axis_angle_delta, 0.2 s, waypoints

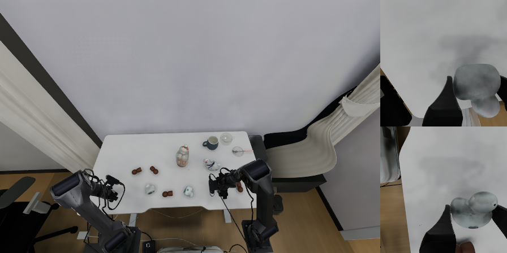R 245 -194 64, 14 6 -99, 99 4 14, 62. L 236 483 62, 17 12 -98, -43 -88 -19, 63. Camera -54 11 1057, 63 -3 -78, -5 -100 1

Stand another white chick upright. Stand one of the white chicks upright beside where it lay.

right position: 0.6 0.2 0.1; rotation: 1.00 -0.07 -0.04 12.9; gripper: 2.1
left position: -0.2 -0.1 0.0; rotation: 0.43 0.89 -0.14 10.5; gripper: 2.2
